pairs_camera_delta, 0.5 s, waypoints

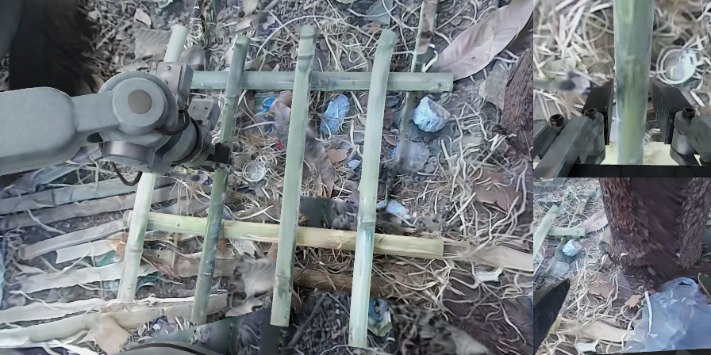R 349 80 570, 15 -68 72, 97 -4 -24, 101. L -72 -13 907, 26 21 94, 96 8 -28, 28. Camera 866, -26 -21 -94

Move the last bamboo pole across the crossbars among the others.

L: position x=-62 y=-21 z=-43 rotation rx=+0.0 ry=+0.1 rz=+0.8 grip=+33
